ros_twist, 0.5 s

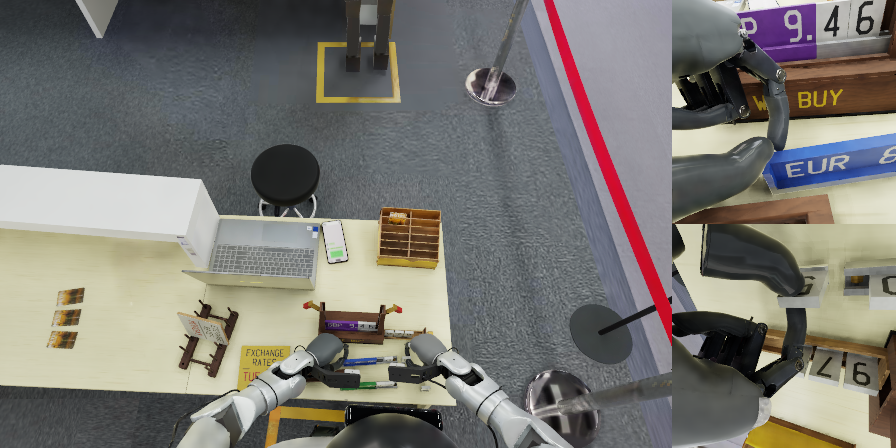R 350 -155 39, -6 35 -94, 99 10 -2, 6, tips 64 101 103, 63 113 139, 46 91 76, 21 106 83, 1 113 79. L 331 31 45, -9 -43 -90, -94 33 -7, 0, tips 58 -117 75, 55 -127 120, 32 -104 59, 13 -114 66, -8 -116 61. Camera 71 36 1385, 47 3 -88, 6 -100 0

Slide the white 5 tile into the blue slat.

right_twist: {linear: {x: 0.002, y: 0.008, z: -0.010}, angular: {x: 0.00, y: 0.00, z: 0.00}}
right_gripper: {position: 0.000}
right_thumb: {thumb_x: 0.000, thumb_y: 0.000, thumb_z: 0.000}
right_index: {index_x: 0.000, index_y: 0.000, index_z: 0.000}
right_middle: {middle_x: 0.000, middle_y: 0.000, middle_z: 0.000}
right_ring: {ring_x: 0.000, ring_y: 0.000, ring_z: 0.000}
right_little: {little_x: 0.000, little_y: 0.000, little_z: 0.000}
left_twist: {linear: {x: 0.000, y: 0.000, z: 0.000}, angular: {x: 0.00, y: 0.00, z: 0.00}}
left_gripper: {position: 0.000}
left_thumb: {thumb_x: 0.000, thumb_y: 0.000, thumb_z: 0.000}
left_index: {index_x: 0.000, index_y: 0.000, index_z: 0.000}
left_middle: {middle_x: 0.000, middle_y: 0.000, middle_z: 0.000}
left_ring: {ring_x: 0.000, ring_y: 0.000, ring_z: 0.000}
left_little: {little_x: 0.000, little_y: 0.000, little_z: 0.000}
